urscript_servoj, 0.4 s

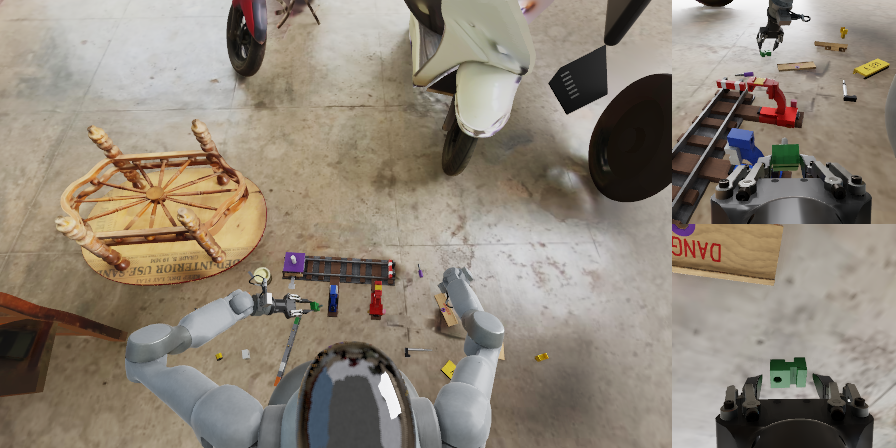R joints -15 60 -50 24 -47 0 -31, 565 -539 29, 32 -39 -86, 87 48 11, 57. L joints 9 -34 71 -78 -45 -19 32, 396 126 190, 14 -80 -58, -99 -17 0, 30. Camera 46 17 1541, 47 1 -88, 0 -100 -1
servoj([-0.2637, 1.0509, -0.8755, 0.4111, -0.8224, -0.0044, -0.5338]) # right
rq_move(104) # right
servoj([0.1619, -0.5879, 1.2453, -1.3639, -0.7768, -0.3268, 0.5595]) # left
rq_move(176) # left

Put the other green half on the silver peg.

servoj([-0.2537, 1.1333, -0.8795, 0.2450, -0.8271, 0.0482, -0.4699]) # right
rq_move(103) # right
rq_move(255) # left
